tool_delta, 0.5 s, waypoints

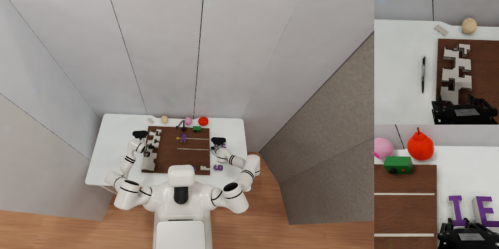R 239 1432 571, 3 87 50, 100 -1 -4, 30. L -271 1345 533, -1 94 35, 100 0 4, 61. Camera 1452, 1 88 48, 100 -1 0

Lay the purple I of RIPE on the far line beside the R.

R529498450500500500489 L500500500500500500501
